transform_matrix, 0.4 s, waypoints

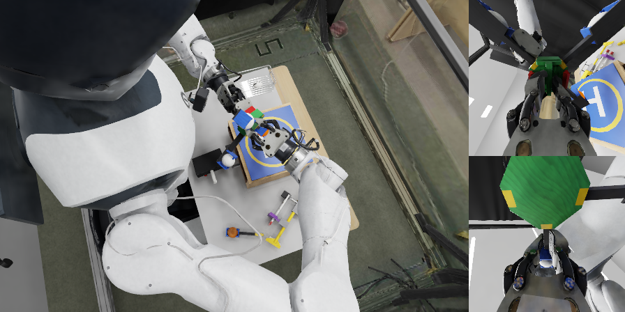R 265 -10 429, -50 86 0, -80 -47 -37, 10. L 276 32 361, 26 -97 5, -35 -14 -93, 10. Camera 145 -257 1072, 8 25 -96, 95 -32 0
right matrix: 0.325 -0.801 -0.503 0.265 0.185 -0.468 0.864 -0.010 -0.927 -0.374 -0.004 0.429; gripper: 0.010
left matrix: -0.901 -0.351 0.256 0.276 -0.221 -0.138 -0.965 0.032 0.374 -0.926 0.047 0.361; gripper: 0.010

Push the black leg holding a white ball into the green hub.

right matrix: 0.330 -0.795 -0.509 0.266 0.176 -0.478 0.860 -0.009 -0.927 -0.373 -0.017 0.424; gripper: 0.032
left matrix: -0.904 -0.349 0.247 0.273 -0.208 -0.145 -0.967 0.030 0.373 -0.926 0.058 0.365; gripper: 0.000
